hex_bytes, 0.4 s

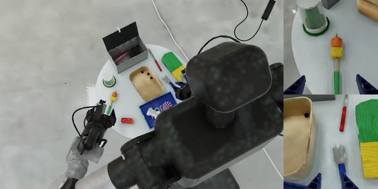R 158 1307 427, -57 62 53, 77 18 61, 26. L -167 1300 310, 18 61 77, 96 6 -28, 68. Camera 1377, 0 96 28, 100 0 0

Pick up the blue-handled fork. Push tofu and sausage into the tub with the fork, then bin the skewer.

7DD88180E7AC8AC60FBE374F84981E7468947AD586
